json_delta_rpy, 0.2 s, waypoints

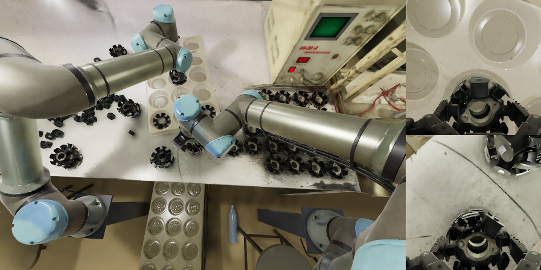R 316 58 44, 0 0 -100, 64 77 0, 85. L 694 179 51, 1 1 -100, 84 55 1, 86. Camera 83 -1 745, 37 3 -93, 6 -100 -1

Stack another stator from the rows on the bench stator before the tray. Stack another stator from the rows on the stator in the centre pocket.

{"right": {"position": {"x": 0.0, "y": -0.1, "z": -1.4}, "rotation": {"roll": 0.5, "pitch": 0.1, "yaw": 0.0}, "grip": 1.00}, "left": {"position": {"x": -0.1, "y": 0.0, "z": -5.7}, "rotation": {"roll": 0.1, "pitch": 0.2, "yaw": 0.0}, "grip": 0.57}}
